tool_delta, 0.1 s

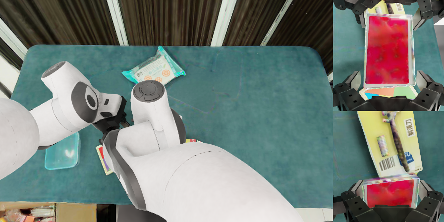R -63 742 210, -6 100 -8, -13 -9 -99, 80. L -156 735 228, 38 89 -26, -14 -23 -96, 85. Camera 849, -1 91 41, 100 1 0

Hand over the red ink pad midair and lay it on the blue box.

R500500500500500500460 L500499503500500500499
